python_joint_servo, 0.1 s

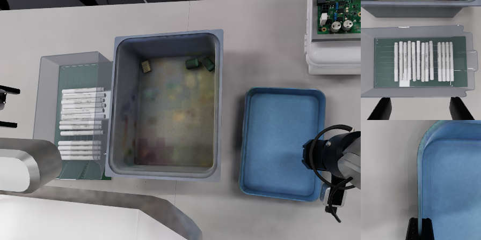R joints -29 -70 70 -97 121 -28 -47, 172 -301 28, 1 23 -97, 4 97 23, 2. L joints -18 102 -44 -97 -45 -43 18, 236 408 219, 3 -40 -92, -100 -6 0, 70. Camera 134 -186 856, 13 26 -96, 7 -96 -26
right.servo_j([-0.510, -1.230, 1.230, -1.687, 2.110, -0.493, -0.816])
right.gripper.move(0.002)
left.servo_j([-0.305, 1.774, -0.772, -1.692, -0.777, -0.756, 0.319])
left.gripper.move(0.070)

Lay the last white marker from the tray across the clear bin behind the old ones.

right.servo_j([-0.510, -1.220, 1.235, -1.670, 2.106, -0.486, -0.825])
right.gripper.move(0.000)
